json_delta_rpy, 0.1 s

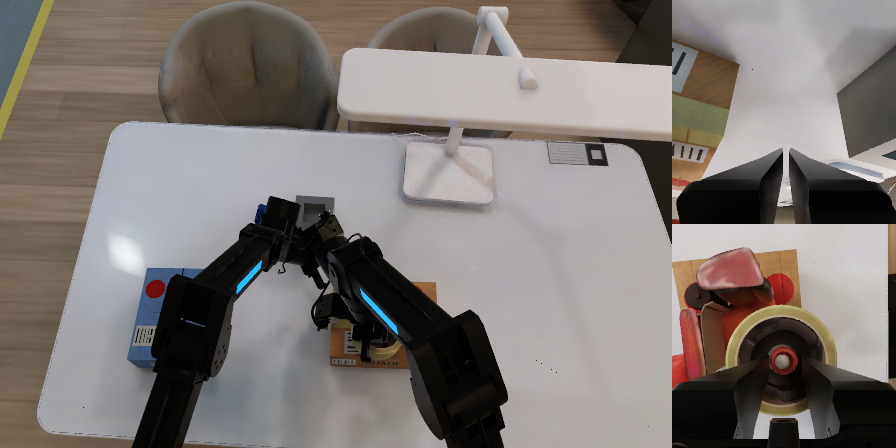R 372 -91 176, -4 -26 -97, -99 12 1, 24. L 549 15 97, 26 -55 -80, 90 44 -1, 0. Camera 67 -26 1104, 49 2 -87, 3 -100 -1

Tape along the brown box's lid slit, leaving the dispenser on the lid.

{"right": {"position": {"x": -0.4, "y": -1.0, "z": -0.6}, "rotation": {"roll": -0.3, "pitch": 0.0, "yaw": 0.0}, "grip": 0.01}}
